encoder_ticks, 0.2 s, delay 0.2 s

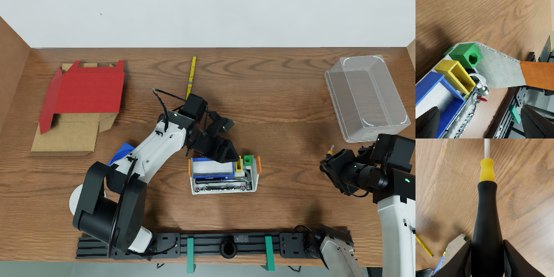R joints -20 56 46 -60 -19 40, 211 -270 153, 43 20 -88, -73 -50 -47, 25. L joints -25 99 63 -43 48 1, 254 3 121, -17 -73 -66, -42 -55 72, 70. Camera 32 53 820, 37 2 -93, 0 -100 -2
1824,2691,2576,1367,1827,2501,25,1765,3175,2769,1555,2595,2056,70

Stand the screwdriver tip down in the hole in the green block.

2016,2855,2775,1269,1617,2909,0,1765,3175,2769,1555,2595,2056,70
